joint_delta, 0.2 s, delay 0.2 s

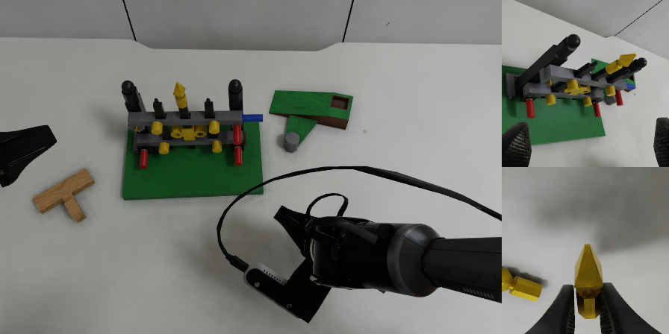R joints 53 100 -40 -38 33 -61, 221 -120 57, 33 -9 -94, 56 82 12, 14. L joints 29 62 -25 -81 58 66, 274 237 250, 71 -55 -44, -16 -73 66, 69. Camera 11 -14 700, 47 0 -89, 1 -100 0

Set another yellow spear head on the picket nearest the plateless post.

R434434505474345692486 L500500500500500500501
